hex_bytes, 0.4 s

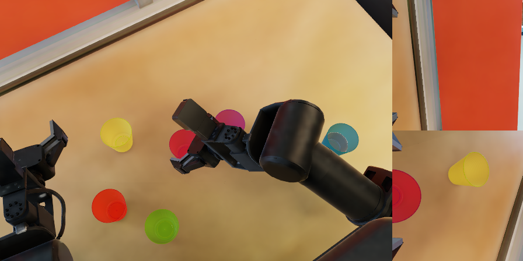R -27 763 253, -56 76 32, 49 0 87, 100. L -340 654 244, -33 32 89, 94 -2 35, 107. Camera 868, 0 94 34, 100 0 0

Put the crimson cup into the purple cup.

79280D8E38048007F14456BA8BF7057086E88B0000
